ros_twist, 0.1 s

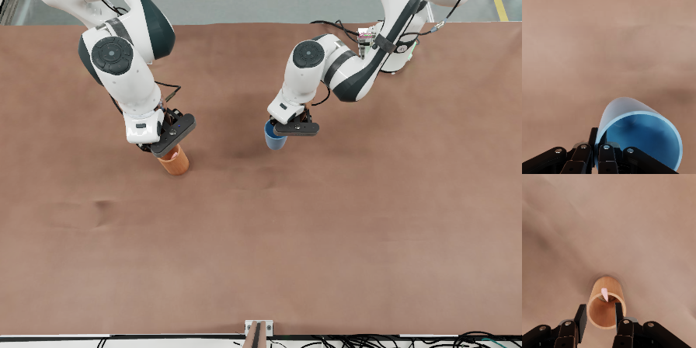R 493 -235 254, 0 0 -100, 75 -66 0, 35. L 391 103 127, 2 -7 -100, 2 -100 7, 6. Camera 872 27 1026, -35 -1 -94, 0 100 -1

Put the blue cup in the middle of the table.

right_twist: {linear: {x: 0.004, y: -0.005, z: -0.073}, angular: {x: -0.02, y: 0.02, z: -0.11}}
right_gripper: {position: 0.035}
left_twist: {linear: {x: 0.006, y: -0.072, z: -0.051}, angular: {x: 0.00, y: 0.00, z: 0.00}}
left_gripper: {position: 0.000}
